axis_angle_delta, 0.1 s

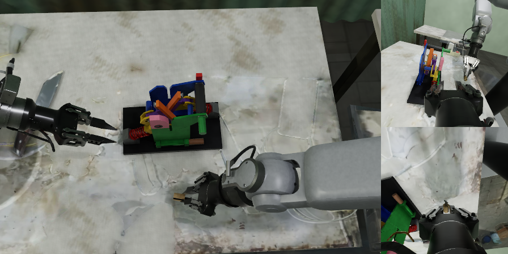R 296 -1 62, 10 53 -84, -98 21 2, 16. L 426 155 156, -11 -87 -47, -97 -1 25, 32. Camera 119 -7 996, 35 -2 -94, -5 -100 0

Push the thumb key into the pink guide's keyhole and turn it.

right position: 0.5 -2.0 4.7; rotation: 0.25 -0.05 0.97 10.8; gripper: 0.0
left position: -3.7 -4.6 2.9; rotation: 0.20 0.95 0.25 12.0; gripper: 3.3
